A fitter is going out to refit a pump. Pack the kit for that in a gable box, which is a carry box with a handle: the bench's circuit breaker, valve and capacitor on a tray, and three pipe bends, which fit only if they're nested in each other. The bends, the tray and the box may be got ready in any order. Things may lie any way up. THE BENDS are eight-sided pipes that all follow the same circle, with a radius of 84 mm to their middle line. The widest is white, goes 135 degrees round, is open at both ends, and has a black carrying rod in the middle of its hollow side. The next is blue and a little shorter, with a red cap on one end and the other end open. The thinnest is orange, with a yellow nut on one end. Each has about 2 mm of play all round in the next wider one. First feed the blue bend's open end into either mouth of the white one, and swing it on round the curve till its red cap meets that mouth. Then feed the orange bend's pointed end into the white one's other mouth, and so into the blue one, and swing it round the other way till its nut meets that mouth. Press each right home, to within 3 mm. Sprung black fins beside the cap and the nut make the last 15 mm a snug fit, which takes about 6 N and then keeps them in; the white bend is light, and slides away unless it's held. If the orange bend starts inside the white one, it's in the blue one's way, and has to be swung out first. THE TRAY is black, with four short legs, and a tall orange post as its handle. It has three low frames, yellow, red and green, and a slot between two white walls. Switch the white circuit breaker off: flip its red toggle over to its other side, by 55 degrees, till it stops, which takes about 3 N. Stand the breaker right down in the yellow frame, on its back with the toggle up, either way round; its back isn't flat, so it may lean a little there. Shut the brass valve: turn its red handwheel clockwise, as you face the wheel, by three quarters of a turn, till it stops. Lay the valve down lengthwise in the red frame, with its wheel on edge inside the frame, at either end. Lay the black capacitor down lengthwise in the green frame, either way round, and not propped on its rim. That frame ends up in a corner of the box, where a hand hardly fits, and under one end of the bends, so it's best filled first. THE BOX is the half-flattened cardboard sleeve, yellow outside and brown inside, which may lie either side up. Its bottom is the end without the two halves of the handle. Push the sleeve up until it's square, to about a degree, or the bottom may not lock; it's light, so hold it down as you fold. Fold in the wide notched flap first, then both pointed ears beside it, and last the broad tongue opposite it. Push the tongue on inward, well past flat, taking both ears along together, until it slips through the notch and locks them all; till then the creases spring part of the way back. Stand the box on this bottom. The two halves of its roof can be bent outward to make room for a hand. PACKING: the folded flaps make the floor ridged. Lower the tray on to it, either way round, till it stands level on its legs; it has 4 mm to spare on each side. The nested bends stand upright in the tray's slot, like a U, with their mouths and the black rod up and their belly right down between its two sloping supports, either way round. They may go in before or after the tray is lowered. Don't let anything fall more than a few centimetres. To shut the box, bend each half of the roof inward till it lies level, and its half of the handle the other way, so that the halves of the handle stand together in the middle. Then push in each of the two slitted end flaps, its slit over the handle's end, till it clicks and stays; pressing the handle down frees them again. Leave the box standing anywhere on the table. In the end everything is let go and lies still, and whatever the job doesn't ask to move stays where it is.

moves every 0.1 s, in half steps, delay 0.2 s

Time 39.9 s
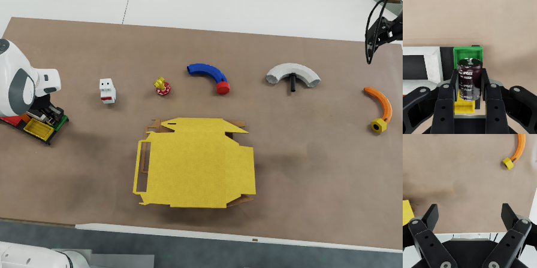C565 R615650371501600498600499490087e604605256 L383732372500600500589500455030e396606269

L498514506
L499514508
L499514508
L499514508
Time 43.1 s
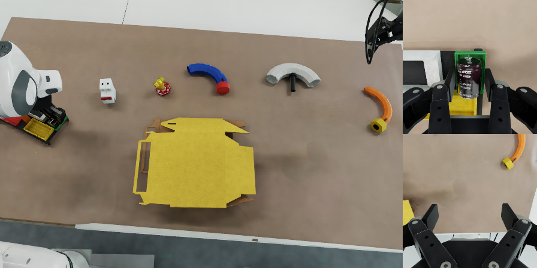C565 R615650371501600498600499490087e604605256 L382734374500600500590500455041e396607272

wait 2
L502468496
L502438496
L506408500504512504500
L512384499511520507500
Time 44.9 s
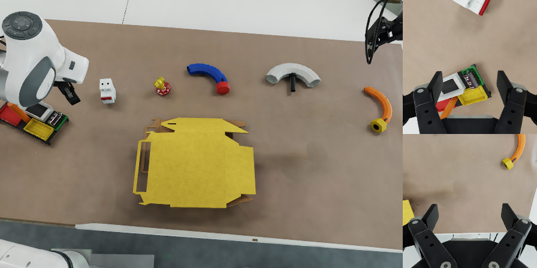C565 R615650371501600498600499490087e604605256 L407698379485597521552526419070e396605250

L553482514514530525500
L560484520514532529500
L548488518514526525500
L558492524512528527500
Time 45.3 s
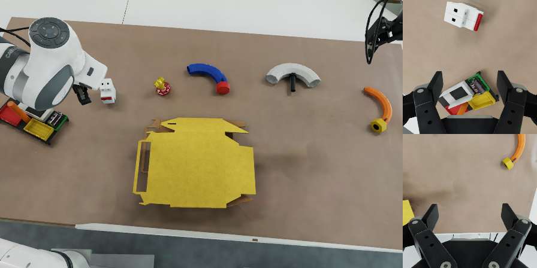C565 R615650371501600498600499490087e604605256 L416696381480594528536534413070e397605250

L565496531514530529500
L554498530512524525500
L565498535512524525500
L571496539512526529500
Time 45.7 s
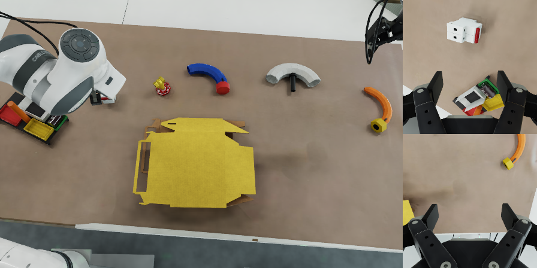C565 R615650371501600498600499490087e604605256 L426695382475590535518540410070e399605251

L559494538512522525500
L569494537512522525500
L573494539512524529500
L557494534512518525500
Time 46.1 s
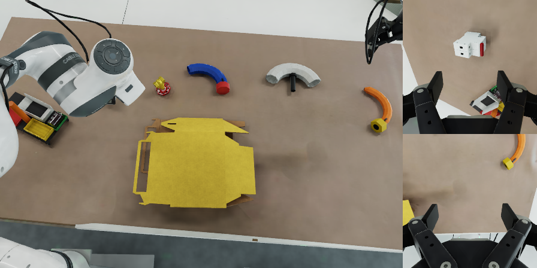C565 R615650371501600498600499490087e604605256 L435696384471586541502543410070e401605254

L567498533510520529500
L571500537510522531500
L559498534510518527500
L567506535510520529500
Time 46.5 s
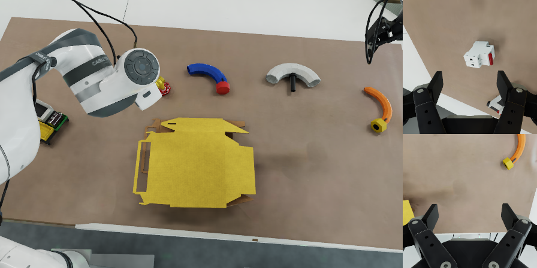C565 R615650371501600498600499490087e604605256 L447696387466581548482544412070e405606260

L571512539510522531500
L559510536510518527500
L565524535510518529500
L567532537510520531500
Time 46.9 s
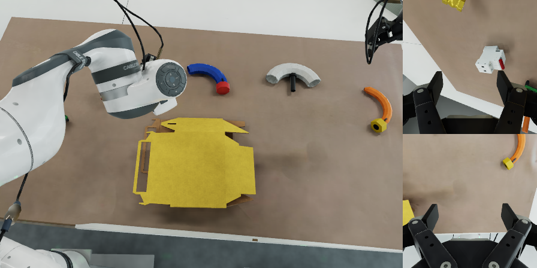C565 R615650371501600498600499490087e604605256 L457698389462575553465542416070e409607267

L555528534512516525500
L553542532510518527500
L549550532510520531500
L538542529512516525500
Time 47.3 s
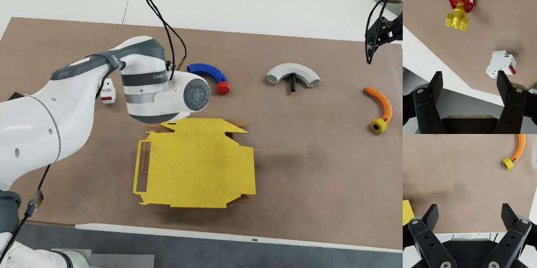C565 R615650371501600498600499490087e604605256 L465704391457569558451536421070e415609276

L538544529510516525500
L536538529510516523500
L534532527512514521500
L528522526511512517500
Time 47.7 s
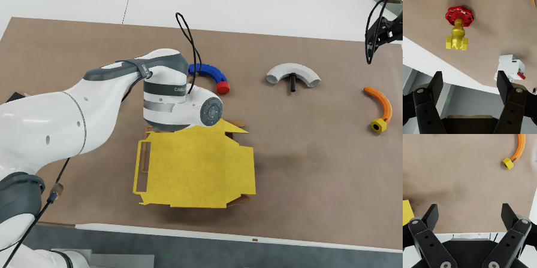C565 R615650371501600498600499490087e604605256 L470713392453563562439528426070e420613283

L522516528511508511500
L514510531511506507500
L510506531510506505500
L508504531510506505500
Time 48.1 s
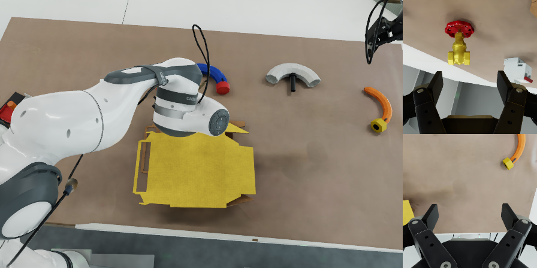C565 R615650371501600498600499490087e604605256 L472719393451559565433522429070e424616288

L506502530510504505500
L504500532510504503500
L501500534510504501500
L499498534510502499500
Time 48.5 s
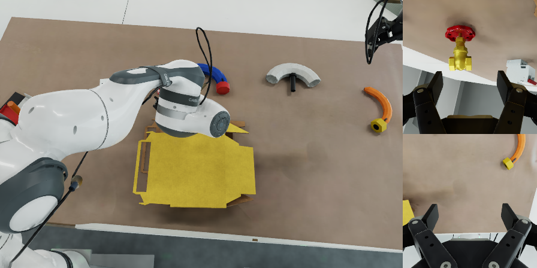C565 R615650371501600498600499490087e604605256 L472722395451558565431520430070e425618290

L500496532510502499500
L504494528510504499500
L508492525510504499500
L508492523510504499500
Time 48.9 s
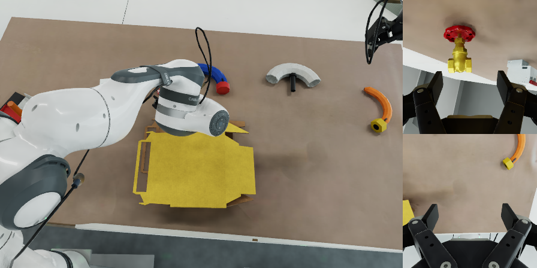C565 R615650371501600498600499490087e604605256 L471723396450557565431520430070e425618291

L508492523510504497500
L508492523510504497500
L508492523510504497500
L508492523510504497500
L508492523510504497500
L508494519508502497500
L507498512506502498500
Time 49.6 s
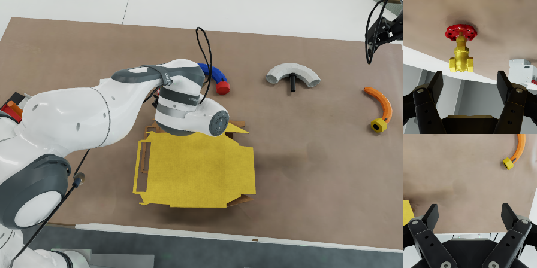C565 R615650371501600498600499490087e604605256 L471723397450556566431520431070e425619291

L504500506
L504500502
L504500502
L504500502
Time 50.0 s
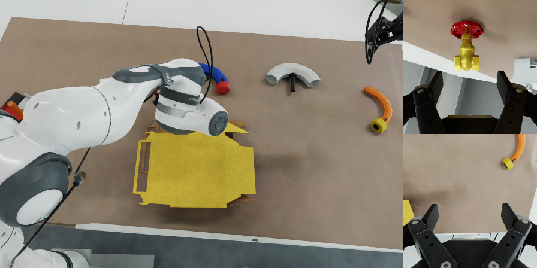C565 R615650371501600498600499490087e604605256 L472722399451554568430523432070e425619292

hold
hold
hold
hold
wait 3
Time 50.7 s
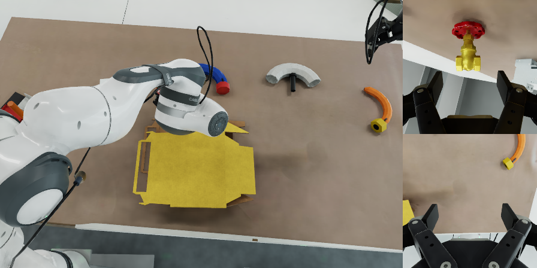C565 R615650371501600498600499490087e604605256 L472722400452554569430523432070e425619292

hold
L491510513
L482518523500498502500
L480522528
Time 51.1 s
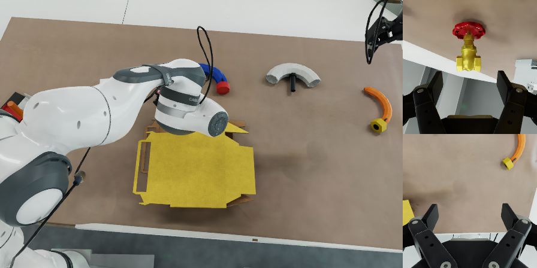C565 R615650371501600498600499490087e604605256 L472722400452554569430524432070e425619293

L480526530
L484522527
L486518523
L488514521
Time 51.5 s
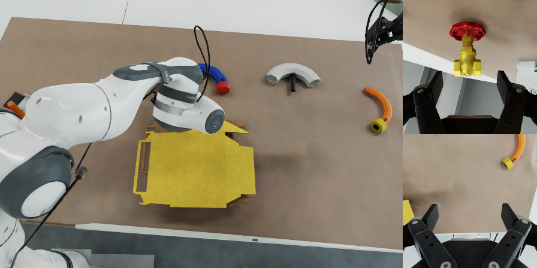C565 R615650371501600498600499490087e604605256 L470725403451554568431523432070e425621295

L489510517
L489508517500500502500
L489508517
L489508517
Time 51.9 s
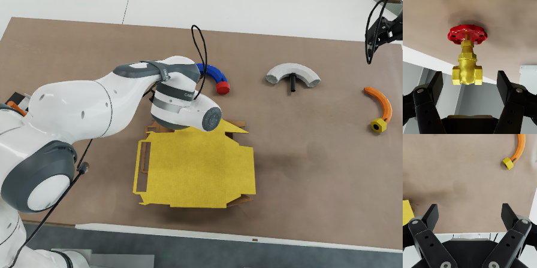C565 R615650371501600498600499490087e604605256 L468728406451554568431523432070e425622297

L491506513
L495504508
L496500506
L498498504
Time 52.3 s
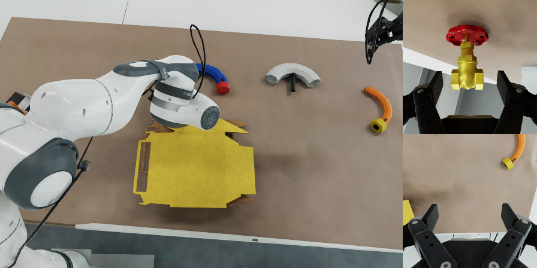C565 R615650371501600498600499490087e604605256 L467729407450554568431522432070e425623298

L498498504
L498498504
L498498504
hold
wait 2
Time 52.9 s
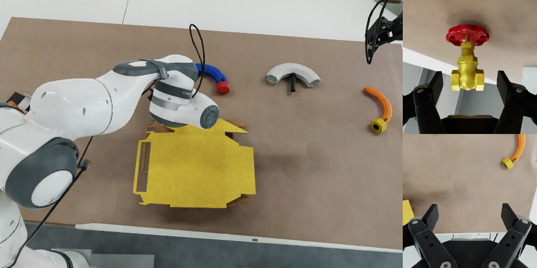C565 R615650371501600498600499490087e604605256 L466729408450554568431523432070e425623299

hold
hold
hold
hold
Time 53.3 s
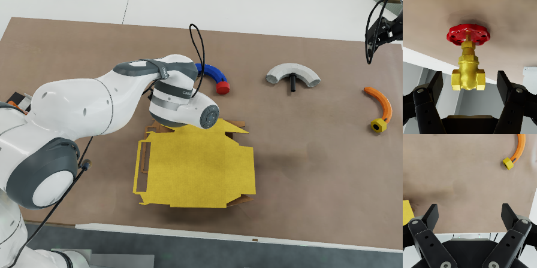C565 R615650371501600498600499490087e604605256 L466729408451554568431523432070e426623299

hold
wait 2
L498500498498500502460
L498500498498500502460
L498500498498500502460
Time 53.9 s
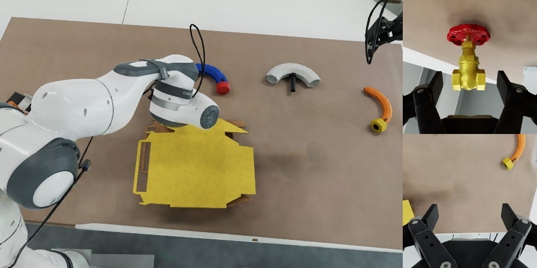C565 R615650371501600498600499490087e604605256 L466729408450554568430523432070e426623298

L498500498498500502460
L498500498498500502460
L498500498498500500461
L498500498500500500461
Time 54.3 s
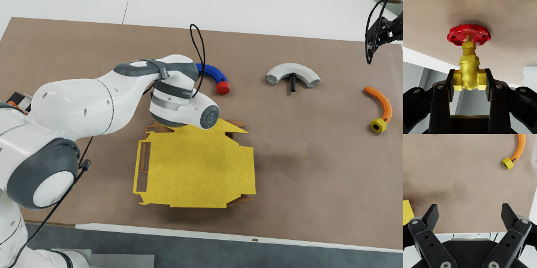C565 R615650371501600498600499490087e604605256 L467729408451554568430522432039e426623298

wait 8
R470510502503492510500 L498472498
R442520504508482521500 L498446498
R438522505508480523500 L498440496
R426528500512476525500 L497426492495500490490
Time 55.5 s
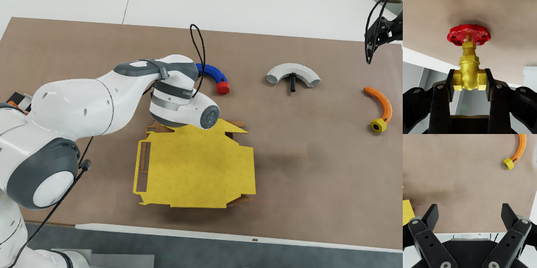C565 R613650371499600498600501492087e603605256 L467729408451554568430522432039e426623298

R415528496514474529500 L495420486490500479490
R425524490514478525500 L495430484490500477490
R421524486514476527500 L490434481488502471490
R415526486516474531500 L490444471485504465490
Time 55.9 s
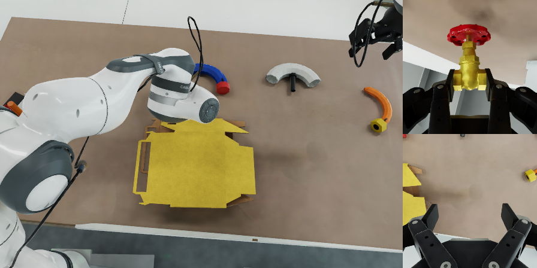C565 R603654374487599502599513503087e603605255 L468723409453557568431524432039e424621296

R427522488516478527500 L492456469486504469490
R425526488518478527500 L489454465485502467490
R417526488520476529500 L491452463483502465490
R427522486518480525500 L495458464486502471490
